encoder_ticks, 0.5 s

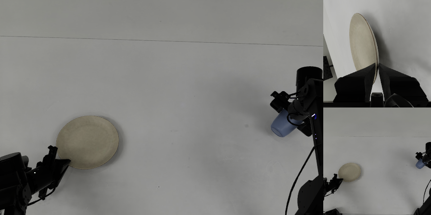R joints -10 112 105 -69 7 36, 417 -387 70, 23 -13 -96, 71 71 7, 68. L joints 21 56 32 -30 36 -53, 261 283 49, 66 -40 -64, -56 31 -77, 6. Camera -34 6 883, 51 1 -86, 3 -100 1
1934,3319,3239,1268,2127,2454,68,2287,2684,2411,1711,2458,1446,6

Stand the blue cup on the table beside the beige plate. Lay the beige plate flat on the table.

1935,3322,3243,1268,2133,2454,27,2290,2683,2417,1716,2479,1450,0
